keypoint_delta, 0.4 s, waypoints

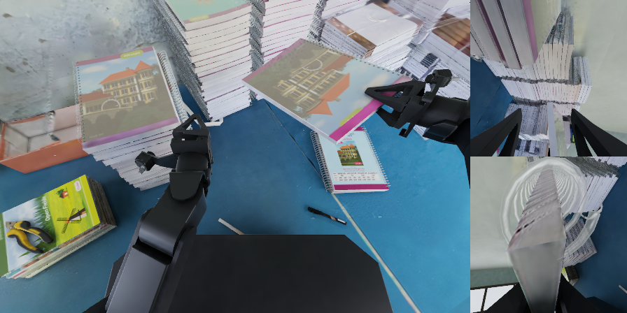R 277 308 317, -75 23 62, 25 97 -5, 18. L -81 365 278, -2 16 99, 0 -99 16, 54. Base. Camera 784, 0 87 49, 100 0 0

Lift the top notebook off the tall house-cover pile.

R500500500504517499495482501 L500503501500499502500507499 B500500500
